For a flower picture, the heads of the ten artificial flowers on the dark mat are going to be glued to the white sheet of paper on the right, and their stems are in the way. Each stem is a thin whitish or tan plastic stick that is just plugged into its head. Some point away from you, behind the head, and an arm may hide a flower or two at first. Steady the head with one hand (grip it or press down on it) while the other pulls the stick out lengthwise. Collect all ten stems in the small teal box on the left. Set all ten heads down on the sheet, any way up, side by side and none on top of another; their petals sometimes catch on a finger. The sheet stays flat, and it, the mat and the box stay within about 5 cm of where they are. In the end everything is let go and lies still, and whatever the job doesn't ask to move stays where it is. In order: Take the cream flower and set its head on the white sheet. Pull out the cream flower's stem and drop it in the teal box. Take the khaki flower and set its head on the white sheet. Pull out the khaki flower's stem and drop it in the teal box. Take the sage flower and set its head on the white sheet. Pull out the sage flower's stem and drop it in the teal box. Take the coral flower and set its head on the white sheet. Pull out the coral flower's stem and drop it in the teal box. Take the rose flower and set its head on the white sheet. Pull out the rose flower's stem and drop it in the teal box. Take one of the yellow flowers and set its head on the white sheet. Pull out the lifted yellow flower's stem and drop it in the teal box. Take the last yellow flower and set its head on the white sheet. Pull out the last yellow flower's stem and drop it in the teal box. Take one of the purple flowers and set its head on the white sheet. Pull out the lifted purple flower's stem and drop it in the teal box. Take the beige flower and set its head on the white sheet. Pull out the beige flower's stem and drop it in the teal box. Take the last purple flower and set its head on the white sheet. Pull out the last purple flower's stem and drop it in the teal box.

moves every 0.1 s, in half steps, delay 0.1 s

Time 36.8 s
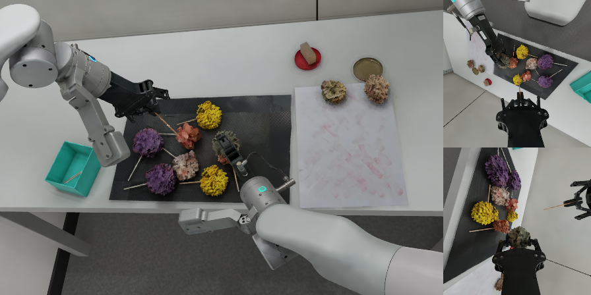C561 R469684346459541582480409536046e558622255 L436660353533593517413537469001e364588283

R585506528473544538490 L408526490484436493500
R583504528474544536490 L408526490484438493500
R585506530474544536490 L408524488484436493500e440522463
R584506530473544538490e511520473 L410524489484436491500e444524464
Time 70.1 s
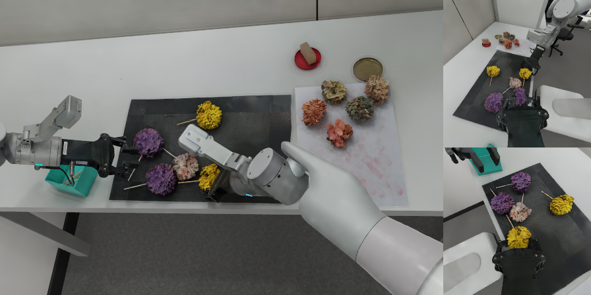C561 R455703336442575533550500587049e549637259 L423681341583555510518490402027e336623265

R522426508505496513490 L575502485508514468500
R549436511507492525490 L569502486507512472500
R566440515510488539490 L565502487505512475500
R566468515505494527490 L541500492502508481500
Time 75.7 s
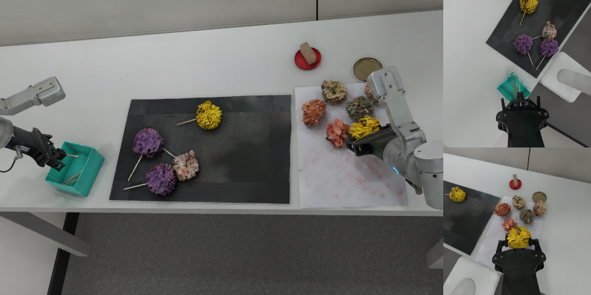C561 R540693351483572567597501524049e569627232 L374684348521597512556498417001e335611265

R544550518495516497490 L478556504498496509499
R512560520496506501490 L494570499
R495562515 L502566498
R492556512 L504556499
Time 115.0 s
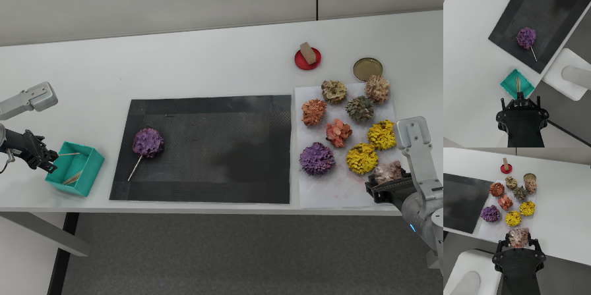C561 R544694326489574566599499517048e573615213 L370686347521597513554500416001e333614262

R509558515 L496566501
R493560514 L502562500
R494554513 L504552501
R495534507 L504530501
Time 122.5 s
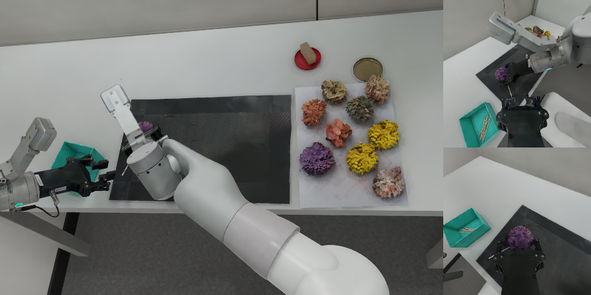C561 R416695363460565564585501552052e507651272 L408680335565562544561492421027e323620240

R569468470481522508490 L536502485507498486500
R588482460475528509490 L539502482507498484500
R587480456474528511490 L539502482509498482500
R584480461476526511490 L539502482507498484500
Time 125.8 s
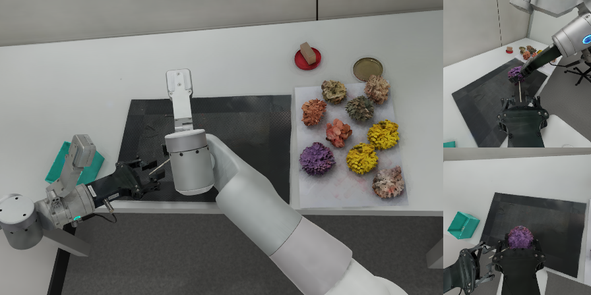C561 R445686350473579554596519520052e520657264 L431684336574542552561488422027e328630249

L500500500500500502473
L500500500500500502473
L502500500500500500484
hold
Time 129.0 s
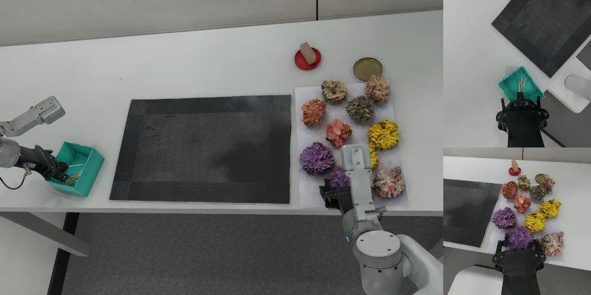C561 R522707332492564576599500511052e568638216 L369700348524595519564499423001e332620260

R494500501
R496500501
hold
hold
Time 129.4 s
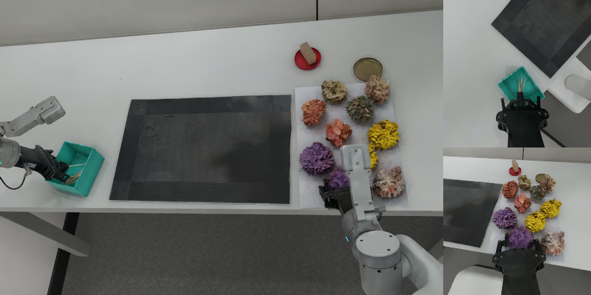C561 R522707332492564576599500511051e568638217 L370700348524595519563499423001e332620260

hold
hold
R498500500502500500520 L500500500500500500527
R498500500502500500520 L500500500500500500527
R499494496500500500517 L500494500500500500520
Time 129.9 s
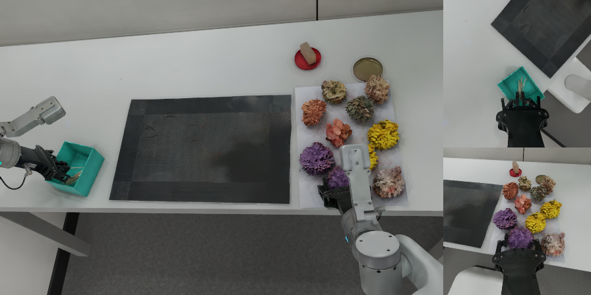C561 R522706332492564577599500511060e568638216 L370700348524595519563499423015e332620260

R500488492 L500486500500500500505
R505462483 L498460502
R507440472 L494438501
R507434474 L495434503502496502500
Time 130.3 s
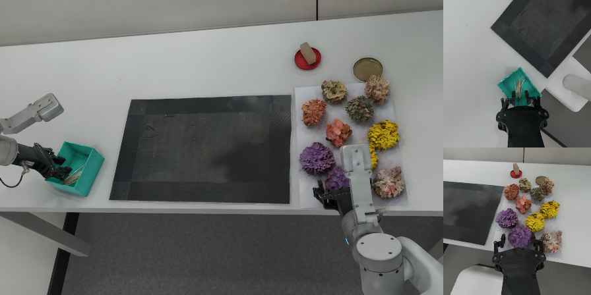C561 R521701329491564576599501511070e569634215 L371695347525595518563498422027e332619260

R508438480500500498500 L494440501502494502500
R509436492493500497500 L493450497505486497500
R509430502491502498500 L493456495509476494500
R509420515493502497500 L492462489509472494500
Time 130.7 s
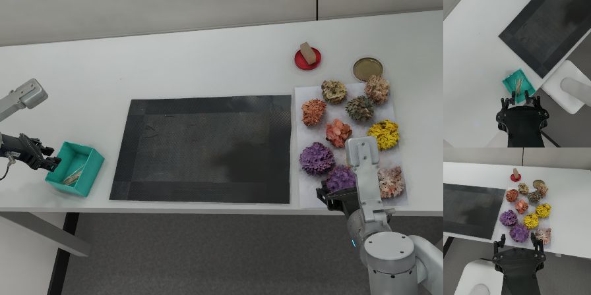C561 R523688325492568573599501510070e572624213 L370683348525594525570500428027e329616256

R509420515493502497500 L493464487509472494500
R509438513498502498500 L494478489505482497500
R506462509 L494490491502490500500
R503484505 L495498495
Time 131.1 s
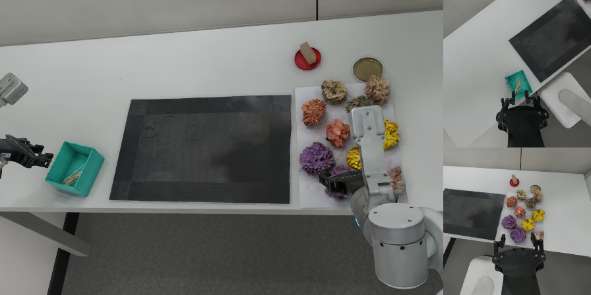C561 R524677327493571570600501509070e572622214 L370677346525591533579501438027e326617251

R503492504 L493500497e498490498
R500496502 L493502497e500490500
L492498502
L494498501
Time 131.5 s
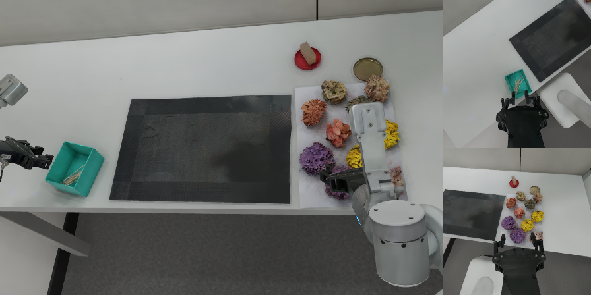C561 R524677327493571570600500509070e572622214 L370678345525591532579500439027e326616250

L494498501
L496500501
hold
hold
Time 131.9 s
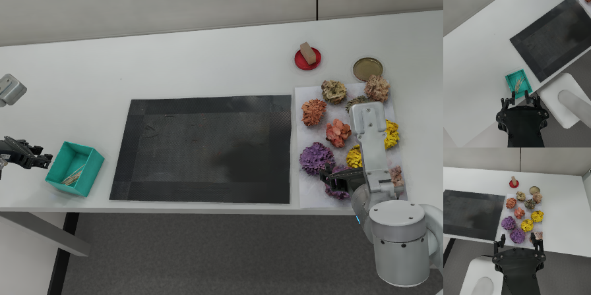C561 R524676327493571570600500509070e572622214 L370678346524591532579501439027e326616250

hold
hold
hold
hold
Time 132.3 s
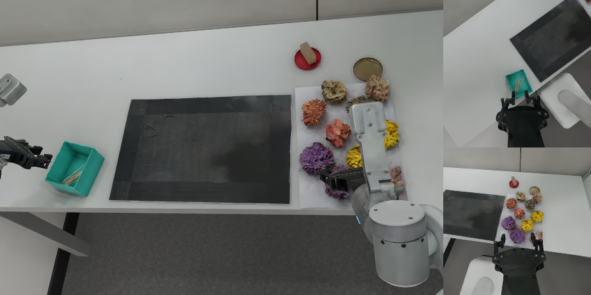C561 R524676327493571570600500509070e572622214 L370678346524591532579501439027e326616250

hold
hold
hold
hold
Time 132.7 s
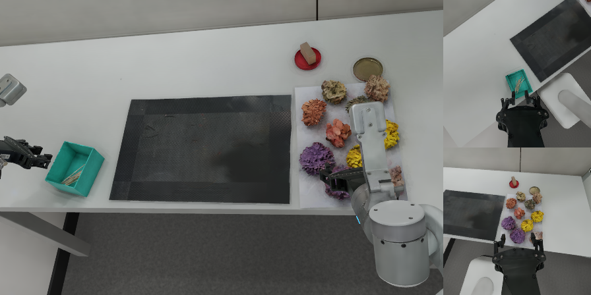C561 R524676327493571570600500509070e572622214 L370678346524591532579501439027e326616250

hold
hold
hold
hold
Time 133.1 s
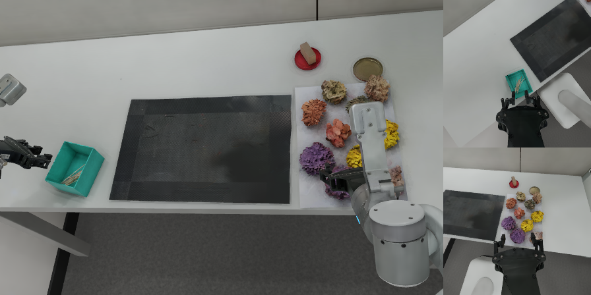C561 R524676327493571570600500509070e572622214 L370678346524591532579501439027e326616250

done
